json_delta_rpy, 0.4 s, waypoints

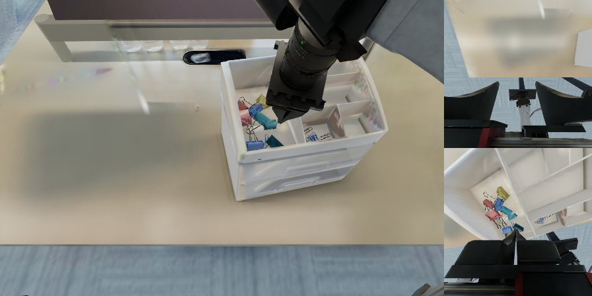R 323 -112 218, 38 -6 -92, -26 -96 -5, 0. L 269 352 312, 47 -1 -88, -1 -100 1, 87. Camera 53 -4 550, 52 -1 -85, -1 -100 0

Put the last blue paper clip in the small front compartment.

{"right": {"position": {"x": -1.9, "y": 16.0, "z": -16.0}, "rotation": {"roll": 0.1, "pitch": 2.7, "yaw": 5.9}}, "left": {"position": {"x": 0.1, "y": 0.0, "z": 0.2}, "rotation": {"roll": 0.0, "pitch": -0.1, "yaw": 0.0}}}
